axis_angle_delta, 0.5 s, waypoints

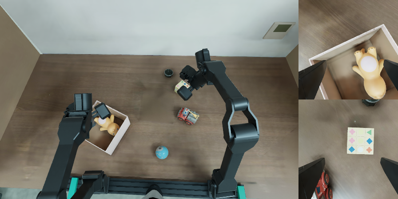R 448 -147 107, 23 24 -94, 74 -68 1, 86. L 252 306 155, 40 30 -86, 61 -80 1, 85. Camera 10 21 832, 45 3 -89, 3 -100 -2

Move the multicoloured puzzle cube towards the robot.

right position: 2.8 0.3 -1.6; rotation: -0.02 -0.02 -1.00 2.0
left position: 0.0 0.0 0.0; rotation: 0.71 -0.34 0.62 0.1; gripper: 8.6
